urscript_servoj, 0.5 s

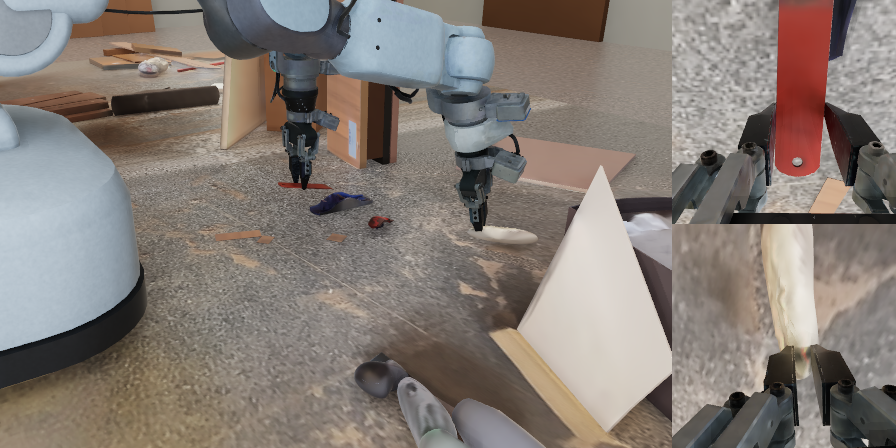R joints -32 75 12 49 99 -21 60, 583 -288 59, 23 -2 -97, -86 -48 -19, 11. L joints 7 -70 68 -67 -138 29 -56, 434 65 66, -2 0 -100, 0 -100 0, 31. Camera -177 -990 507, 51 76 -40, 83 -55 0
servoj([-0.5657, 1.3105, 0.2098, 0.8632, 1.7225, -0.3715, 1.0418]) # right
rq_move(228) # right
servoj([0.1160, -1.2251, 1.1939, -1.1715, -2.4001, 0.5097, -0.9845]) # left
rq_move(177) # left

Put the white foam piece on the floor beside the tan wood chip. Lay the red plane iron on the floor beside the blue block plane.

servoj([-0.8824, 1.2683, 0.1150, 1.3571, 1.7440, -0.3043, 1.2078]) # right
rq_move(255) # right
servoj([0.0917, -1.1343, 1.2592, -1.2120, -2.2684, 0.4556, -0.8430]) # left
rq_move(255) # left
